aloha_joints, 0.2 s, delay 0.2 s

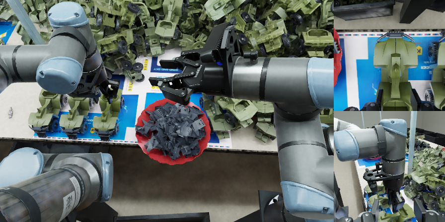R joints -2 -58 -148 6 76 5, 213 49 353, 28 90 -35, 95 -30 0, 52. L joints -83 -63 -140 -67 90 -177, 279 250 122, -1 0 -100, -6 100 0, 41. Camera -118 -10 731, 53 7 -85, 12 -99 -1
[-1.448, -1.095, -2.446, -1.176, 1.566, -3.084, 0.46, -0.030, -1.015, -2.588, 0.097, 1.319, 0.092, 0.59]

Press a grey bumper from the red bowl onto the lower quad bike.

[-1.447, -1.087, -2.439, -1.189, 1.566, -3.083, 0.46, -0.030, -1.015, -2.588, 0.097, 1.319, 0.092, 0.60]
